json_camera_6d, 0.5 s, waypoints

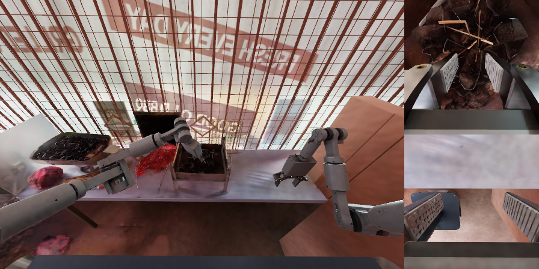R 424 258 672, 0 79 61, 100 0 -1, 81. L -25 146 757, 18 59 79, 76 43 -49, 39. Base. Camera 747, 0 -79 -61
{"right": {"position": [0.424, 0.258, 0.672], "rotation": [0.005, -0.609, 0.793, 1.000, 0.001, -0.006], "gripper": 0.081}, "left": {"position": [-0.025, 0.146, 0.757], "rotation": [0.627, -0.688, 0.367, 0.758, 0.429, -0.491], "gripper": 0.039}, "base": [0.000, 0.000, 0.000]}

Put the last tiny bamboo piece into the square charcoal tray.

{"right": {"position": [0.424, 0.257, 0.672], "rotation": [0.005, -0.609, 0.793, 1.000, 0.000, -0.006], "gripper": 0.081}, "left": {"position": [-0.052, 0.068, 0.691], "rotation": [0.741, -0.584, 0.331, 0.650, 0.502, -0.570], "gripper": 0.040}, "base": [0.000, 0.000, 0.000]}
